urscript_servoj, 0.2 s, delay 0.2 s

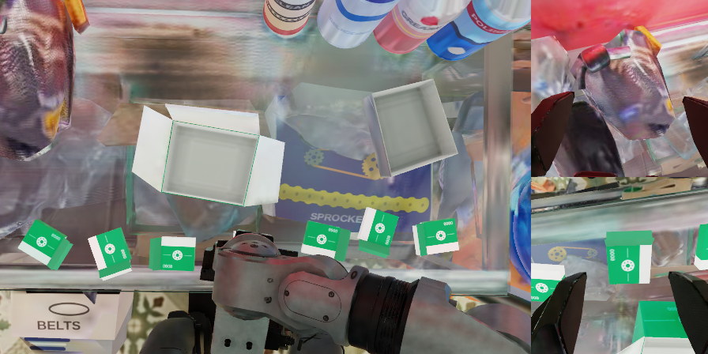R joints -121 -41 100 -12 14 -6 69, 221 -13 48, -3 -2 -100, 14 99 -2, 57. L joints -62 70 6 7 -7 83 -67, 352 298 161, 73 -26 -63, -31 -95 3, 82. Camera 301 3 699, 1 -5 -100, 3 -100 5
servoj([-2.1185, -0.7182, 1.7396, -0.2029, 0.2497, -0.1035, 1.2066]) # right
rq_move(78) # right
servoj([-1.0900, 1.2174, 0.0995, 0.1166, -0.1160, 1.4473, -1.1752]) # left
rq_move(0) # left

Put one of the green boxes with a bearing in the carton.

servoj([-2.1159, -0.7027, 1.7415, -0.1883, 0.1983, -0.1704, 1.1921]) # right
rq_move(81) # right
